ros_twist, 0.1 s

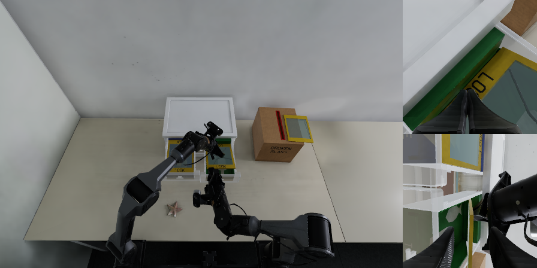R 256 -37 261, 92 18 -34, 34 1 94, 32. L 424 -62 211, 44 -42 -79, -70 -71 -1, 0. Camera -100 12 1055, 57 -1 -82, 1 -100 2

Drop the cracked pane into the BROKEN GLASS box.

right_twist: {linear: {x: 0.000, y: 0.000, z: 0.000}, angular: {x: 0.00, y: 0.00, z: 0.00}}
right_gripper: {position: 0.031}
left_twist: {linear: {x: 0.006, y: 0.001, z: -0.002}, angular: {x: -0.01, y: -0.03, z: 0.01}}
left_gripper: {position: 0.000}
